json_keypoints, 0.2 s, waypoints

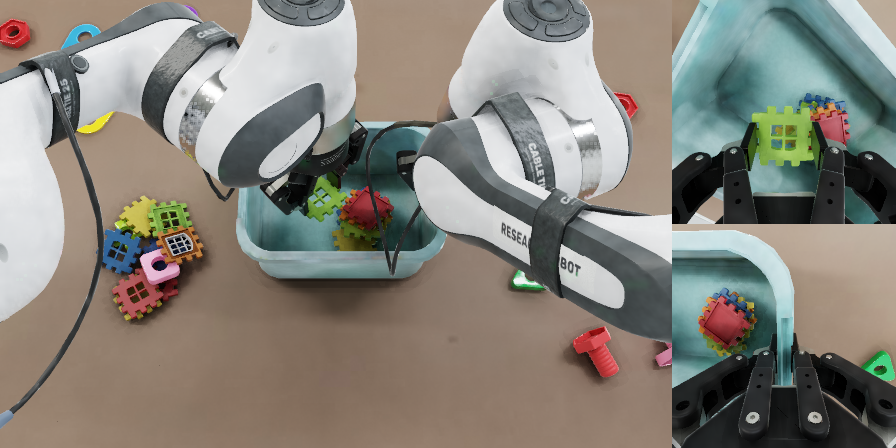R 507 -110 100, -1 12 -99, 6 -99 -12, 14. L 492 37 111, -3 -2 -100, 69 -72 -1, 50. Camera 150 0 856, 38 2 -93, 6 -100 1
{"right": {"points": [508.4, -123.7, 219.0, 505.8, -93.0, 101.8, 507.9, -126.6, 97.9]}, "left": {"points": [495.9, 39.6, 231.2, 516.4, 11.6, 111.1, 467.8, 62.4, 111.5]}}

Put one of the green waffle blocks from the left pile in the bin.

{"right": {"points": [508.3, -123.7, 218.9, 506.2, -99.8, 100.9, 507.4, -119.7, 98.6]}, "left": {"points": [497.0, 40.4, 205.1, 517.1, 19.8, 84.9, 476.0, 62.1, 85.2]}}
